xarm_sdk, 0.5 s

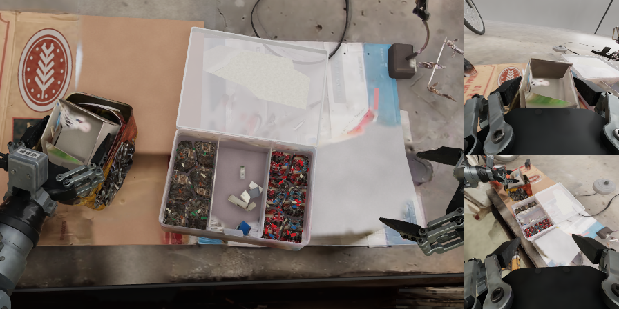R 468 -257 225, 38 55 -74, 82 -57 0, 101. L 589 169 108, 91 -33 -26, -31 -94 10, 97. Camera 292 2 849, 33 -8 -94, -1 -100 8
right.set_servo_cartesian([467.8, -256.9, 225.3, 179.7, -41.8, 55.6])
right.set_gripper_position(848)
left.set_servo_cartesian([588.9, 169.3, 107.7, 158.1, -73.7, 2.9])
left.set_gripper_position(812)

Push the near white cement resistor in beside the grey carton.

right.set_servo_cartesian([467.7, -256.8, 225.2, 179.7, -41.9, 55.6])
left.set_servo_cartesian([582.1, 170.5, 120.5, 159.5, -73.4, 2.5])
left.set_gripper_position(850)
